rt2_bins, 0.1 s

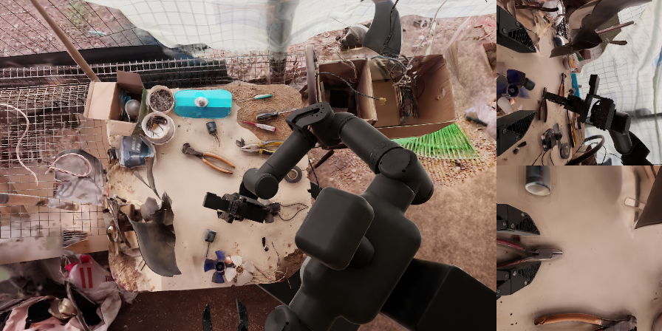R 346 85 28, 38 15 -91, 36 -93 0, 41. L 159 315 198, 72 -66 -22, -70 -68 -22, 85. Camera 216 101 1418, 10 -13 -99, -80 -60 0

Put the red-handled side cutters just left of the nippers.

0 128 128 125 128 128 128 173 128 128 128 128 128 128 52
